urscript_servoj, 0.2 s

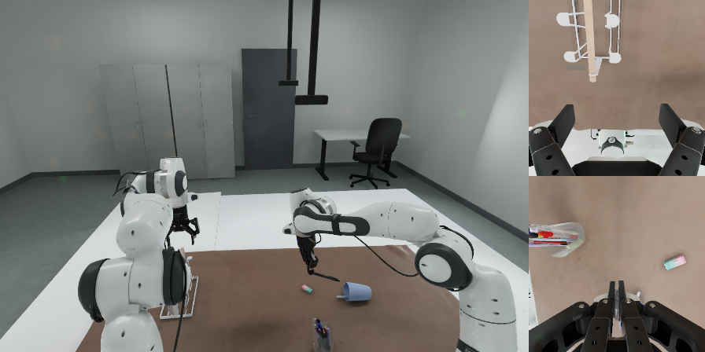R joints 9 17 29 -87 -10 91 -60, 476 -75 214, -18 -15 -97, 96 19 -21, 7. L joints -4 -2 3 -93 -2 84 0, 513 436 337, -15 -3 -99, 5 -100 3, 88. Camera -411 180 976, 93 -7 -36, -7 -100 0
servoj([0.1579, 0.3038, 0.5145, -1.5259, -0.1710, 1.5850, -1.0419]) # right
rq_move(236) # right
servoj([-0.0631, -0.0400, 0.0443, -1.6184, -0.0413, 1.4684, -0.0020]) # left
rq_move(1) # left

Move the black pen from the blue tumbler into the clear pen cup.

servoj([0.0446, 0.0879, 0.5298, -1.6685, 0.0766, 1.5940, -1.2727]) # right
rq_move(255) # right
